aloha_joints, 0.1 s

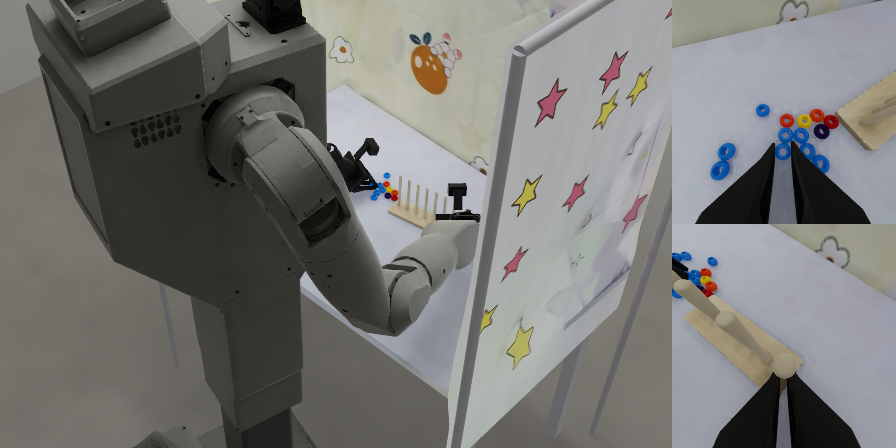R joints -21 -3 38 53 5 -16 29, 614 118 29, 38 64 -67, 86 -52 0, 7. L joints -6 33 -16 -76 30 16 5, 543 365 16, 73 -15 -67, -20 -98 0, 18. Torso joints -135. Base. Camera -471 -1095 1563, 38 62 -69, 85 -53 0
[-0.100, 0.580, -0.281, -1.332, 0.516, 0.278, 0.086, 0.20, -0.364, -0.054, 0.656, 0.928, 0.079, -0.283, 0.503, 0.08, -0.135, 0.000, 0.000, 0.000]

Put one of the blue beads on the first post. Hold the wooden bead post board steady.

[-0.100, 0.580, -0.282, -1.332, 0.516, 0.276, 0.087, 0.18, -0.365, -0.053, 0.656, 0.927, 0.079, -0.282, 0.504, 0.03, -0.135, 0.000, 0.000, 0.000]
